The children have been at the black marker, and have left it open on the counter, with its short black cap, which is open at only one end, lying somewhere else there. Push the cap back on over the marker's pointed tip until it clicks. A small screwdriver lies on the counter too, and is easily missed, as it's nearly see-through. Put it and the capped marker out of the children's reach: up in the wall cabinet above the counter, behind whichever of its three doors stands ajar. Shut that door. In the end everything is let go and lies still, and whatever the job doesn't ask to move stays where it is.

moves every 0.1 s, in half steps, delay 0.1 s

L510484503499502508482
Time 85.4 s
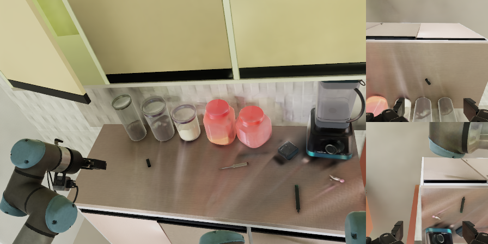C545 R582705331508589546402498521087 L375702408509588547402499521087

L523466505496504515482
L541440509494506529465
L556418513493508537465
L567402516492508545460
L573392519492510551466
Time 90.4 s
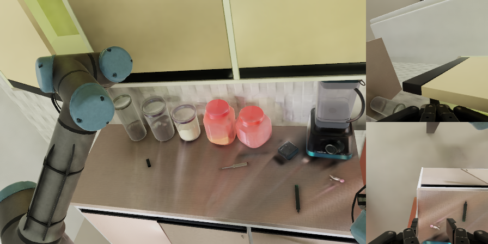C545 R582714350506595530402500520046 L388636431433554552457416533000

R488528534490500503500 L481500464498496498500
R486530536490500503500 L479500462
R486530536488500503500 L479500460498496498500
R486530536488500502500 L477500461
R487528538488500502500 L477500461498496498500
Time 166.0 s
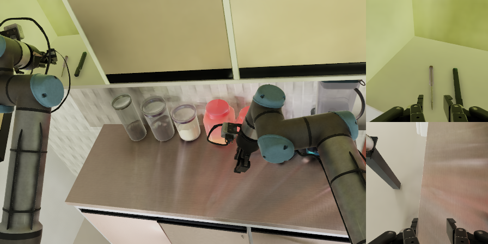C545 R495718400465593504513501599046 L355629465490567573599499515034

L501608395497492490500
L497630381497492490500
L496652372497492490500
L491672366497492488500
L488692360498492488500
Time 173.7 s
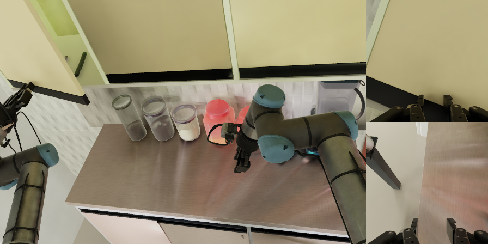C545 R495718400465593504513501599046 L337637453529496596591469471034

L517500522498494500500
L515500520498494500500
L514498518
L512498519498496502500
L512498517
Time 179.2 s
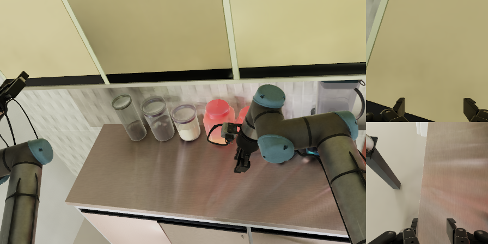C545 R495718400465593504513501599046 L340622446523499597593470478087

L501506504
L501506504
L500504502
hold
hold
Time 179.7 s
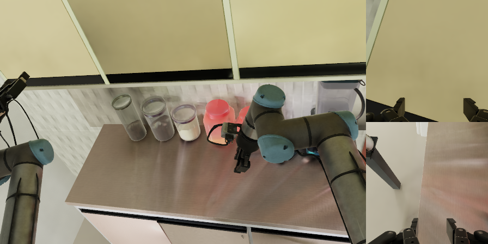C545 R495718400465593504513501599046 L340623447523499597593469478087

hold
hold
hold
hold
hold
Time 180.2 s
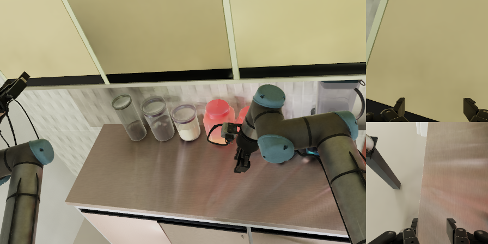C545 R495718400465593504513501599046 L340623447523500597593469478087

hold
hold
hold
hold
hold
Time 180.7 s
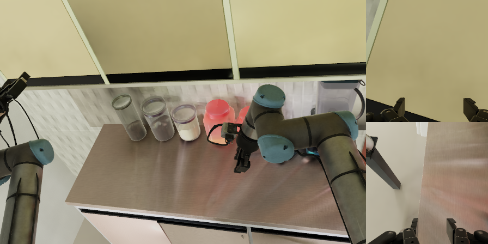C545 R495718400465593504513501599046 L340623447523500597593469478087

hold
hold
hold
hold
hold
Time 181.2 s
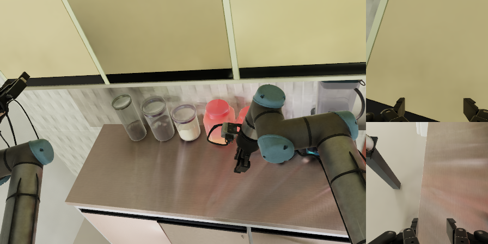C545 R495718400465593504513501599046 L340623446523500597593469478087

done
